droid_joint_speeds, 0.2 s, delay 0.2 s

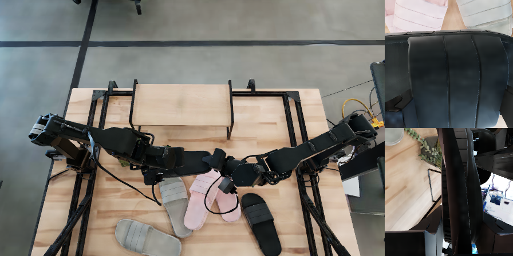R joints 23 87 65 -14 41 -75, -47 -32 254, 38 81 -44, 2 47 88, 19. L joints -13 94 90 -68 -13 79, -45 103 228, 15 -37 -92, 3 93 -37, 57. Camera -303 15 1047, 43 0 -90, 0 -100 0

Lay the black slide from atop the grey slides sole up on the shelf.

[0.01, 0.00, -0.01, 0.00, -0.01, 0.02, 1.00, 0.00, 0.00, 0.04, -0.04, 0.00, 0.01, 0.00]
